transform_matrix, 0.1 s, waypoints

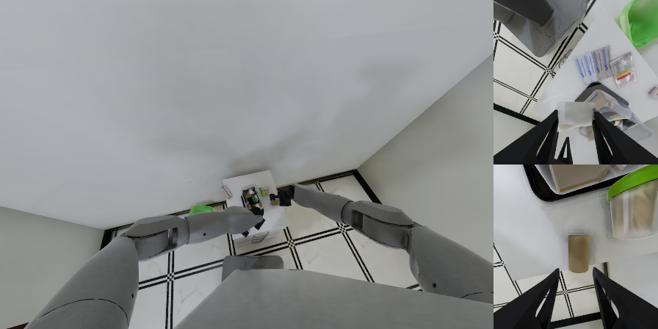R 502 -181 65, 5 19 -98, 100 4 6, 52. L 355 6 131, 7 -5 -100, 63 77 1, 50. Base. Camera 160 58 1074, 54 -1 -84, 0 -100 0
right matrix: -0.047 0.998 0.051 0.502 0.982 0.037 0.188 -0.181 0.185 0.059 -0.981 0.065; gripper: 0.052
left matrix: -0.771 0.632 0.073 0.355 0.630 0.775 -0.049 0.006 -0.087 0.009 -0.996 0.131; gripper: 0.050
base: 0.000 0.000 0.000

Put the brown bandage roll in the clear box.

right matrix: -0.070 0.996 0.057 0.505 0.980 0.058 0.191 -0.178 0.187 0.069 -0.980 0.052; gripper: 0.054
left matrix: -0.826 0.552 0.115 0.380 0.548 0.834 -0.069 0.024 -0.134 0.006 -0.991 0.143; gripper: 0.044
base: 0.000 0.000 0.001
